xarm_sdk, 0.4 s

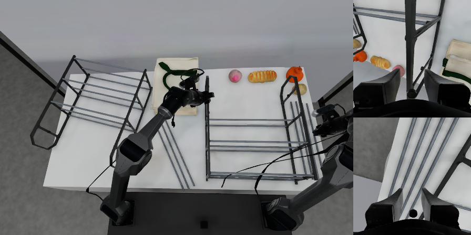R 350 -557 104, 11 9 -99, -35 93 4, 30. L 463 -39 210, 34 -45 -83, 0 88 -47, 38. Camera 18 7 1084, 38 8 -92, 2 -100 -8
right.set_servo_cartesian([349.9, -556.5, 103.5, 177.5, 7.4, -159.5])
right.set_gripper_position(253)
left.set_servo_cartesian([463.5, -38.8, 209.8, -150.2, 17.4, -170.3])
left.set_gripper_position(328)

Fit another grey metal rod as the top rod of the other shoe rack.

right.set_servo_cartesian([350.3, -519.6, 49.1, 170.7, 0.9, -178.8])
right.set_gripper_position(242)
left.set_servo_cartesian([462.3, -38.2, 209.0, -150.5, 17.3, -170.4])
left.set_gripper_position(337)
